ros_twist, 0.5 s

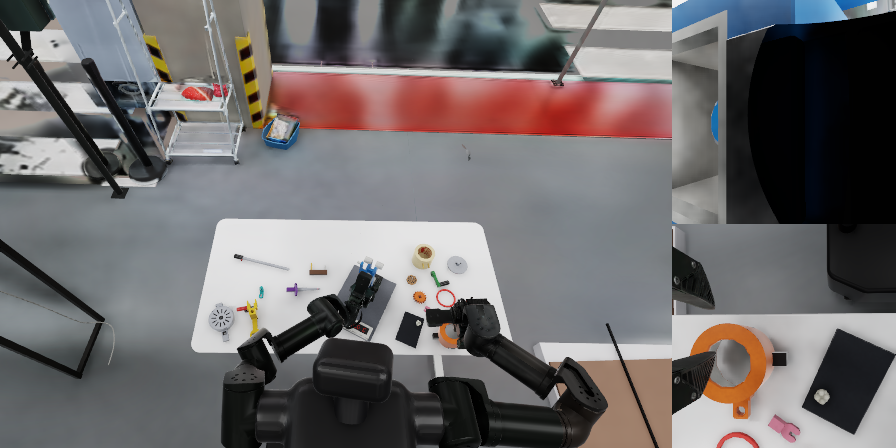R 301 -395 122, -2 -12 -99, 100 1 -2, 42. L 555 -118 51, 78 -39 -49, -44 -90 0, 30. Camera -109 45 1399, 56 -1 -83, 2 -100 2

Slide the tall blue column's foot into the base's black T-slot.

right_twist: {linear: {x: 0.000, y: 0.000, z: 0.000}, angular: {x: 0.00, y: 0.00, z: 0.00}}
right_gripper: {position: 0.042}
left_twist: {linear: {x: 0.019, y: -0.011, z: 0.001}, angular: {x: 0.00, y: 0.00, z: 0.00}}
left_gripper: {position: 0.030}
